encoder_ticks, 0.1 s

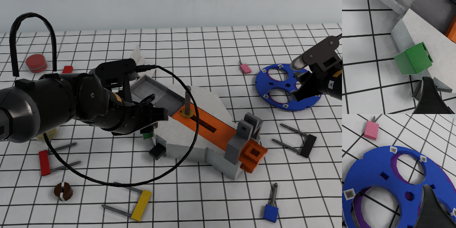R joints 2 116 -66 -20 -14 -10, 540 -255 89, 83 15 -54, 39 -84 36, 34. L joints -24 98 -62 -15 27 -6, 384 105 112, 47 -34 -81, -16 -94 30, 33. Camera 17 48 581, 64 1 -77, -1 -100 -2
2069,3366,1296,1821,1888,1934,34,1773,3157,1342,1872,2357,1982,33

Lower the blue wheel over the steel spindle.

2065,3383,1238,1923,2052,1892,37,1818,3141,1364,1659,2351,2261,34
